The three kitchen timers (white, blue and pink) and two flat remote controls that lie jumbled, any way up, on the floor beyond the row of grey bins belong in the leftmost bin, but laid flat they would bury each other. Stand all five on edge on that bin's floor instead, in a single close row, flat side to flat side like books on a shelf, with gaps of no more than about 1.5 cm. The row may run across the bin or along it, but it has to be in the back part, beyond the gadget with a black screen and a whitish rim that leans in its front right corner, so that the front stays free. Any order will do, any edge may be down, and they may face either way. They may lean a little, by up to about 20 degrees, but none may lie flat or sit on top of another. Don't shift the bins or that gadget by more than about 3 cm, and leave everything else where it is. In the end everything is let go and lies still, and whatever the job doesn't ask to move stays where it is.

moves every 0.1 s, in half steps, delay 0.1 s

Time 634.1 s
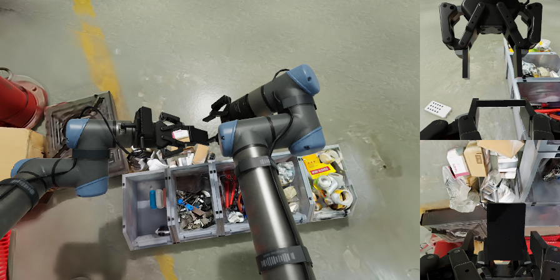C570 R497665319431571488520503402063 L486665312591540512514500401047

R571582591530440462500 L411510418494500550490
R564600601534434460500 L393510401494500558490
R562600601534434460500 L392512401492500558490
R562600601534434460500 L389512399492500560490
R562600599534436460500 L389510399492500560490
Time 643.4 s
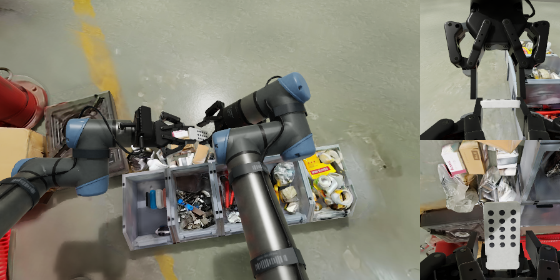C570 R490668315428568490514500401054 L487665314592537513514500401038

R527480503
R550456508 L483502485497500509490
R561444510 L466504469497500517490
R559448510 L430504437496500535490
R546460508 L408508416494502548490
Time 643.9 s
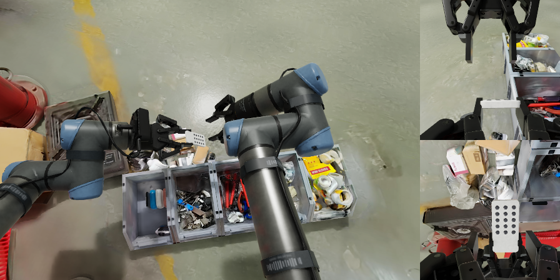C570 R499660317427568490514500401054 L483666310589545512514499401038

R523480504 L390508401494502558490
R511492502 L390510401494502558490
L387508400494500560490
L389510399494500560490
L390518401494500558490
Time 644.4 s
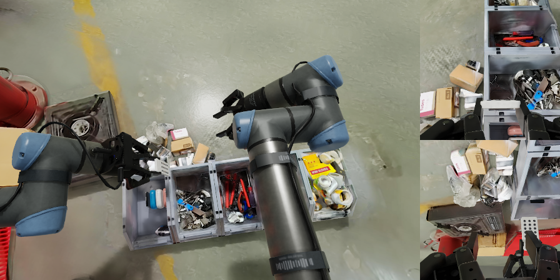C570 R503656317427568490514500401054 L459668288560580508514499401038

L394526405493500554490
L421558429495500539490
L447588452497500527490
L478592479498500513490
L492572491
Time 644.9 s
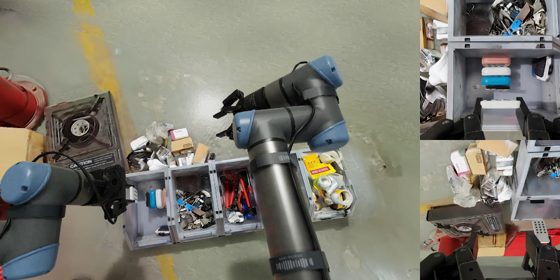C570 R503656317428568490514500401054 L440680271530595504514500401038

L500538502
L500516502
hold
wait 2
L500522500
L500546500
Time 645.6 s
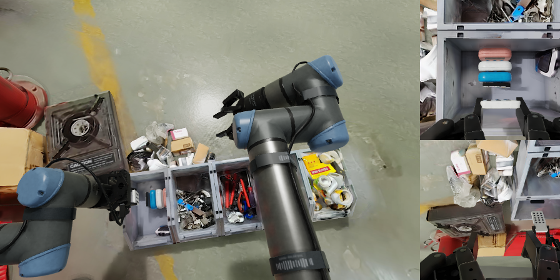C570 R503656317428568490514500401054 L439687270529596504514500401038

L500584498
L500602500
L502592498
L504570499
L506544499
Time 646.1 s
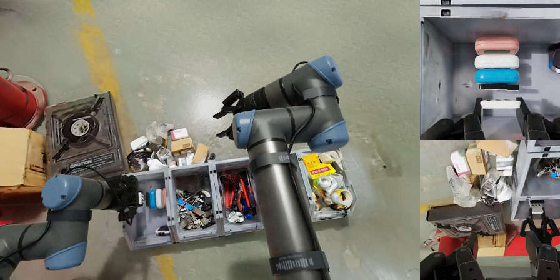C570 R503656317428568490514500401054 L439705270529596504514500401038

L508534501
L506516499
L502508500
hold
hold
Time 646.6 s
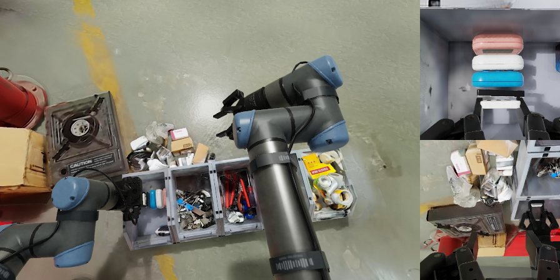C570 R503656317428568490514500401054 L440711270529596504514500401038

hold
L500500498500500500516
L500500498500500500516
L500498500500500500516
L500498500500500500512
L496482499
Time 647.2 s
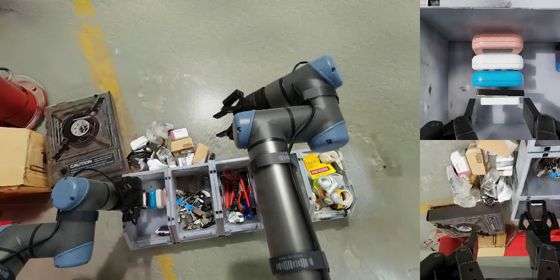C570 R503656317428568490514500401054 L440711270529596504514500401053

L490464500
L478426500
L471400497
L463376496
L463372496
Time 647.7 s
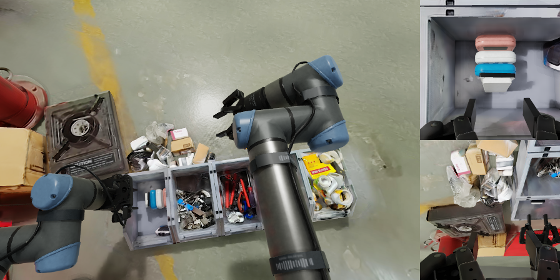C570 R503657317428568490514500401054 L436697270529596504514500401053

L469396497
L479424498
L490464500
L496484501
hold
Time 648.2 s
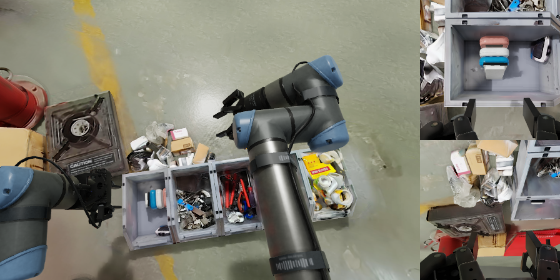C570 R503657317428568490514500401054 L431678269529596504514500401053

hold
hold
hold
hold
hold
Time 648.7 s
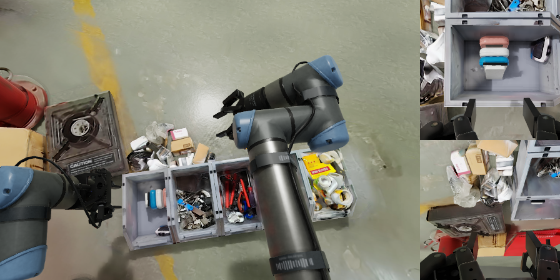C570 R503657317428568490514500401054 L431678269529596504514500401053

hold
hold
hold
hold
hold
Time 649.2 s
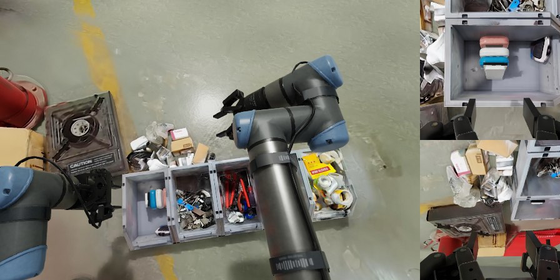C570 R503657317428568490514500401054 L431678269529596504514500401053

hold
hold
hold
hold
hold
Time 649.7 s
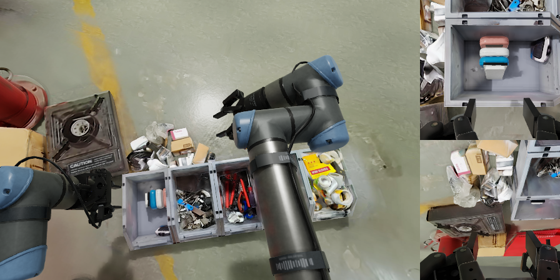C570 R503657317428568490514500401054 L431678269529596504514500401053

done
